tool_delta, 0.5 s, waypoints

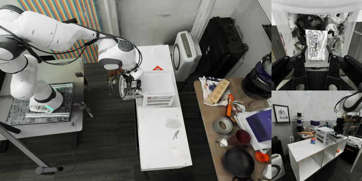R -48 936 521, 0 100 0, 3 0 -100, 39. Camera 1403, -1 89 45, 100 1 0

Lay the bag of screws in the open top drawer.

R496500513501499498517
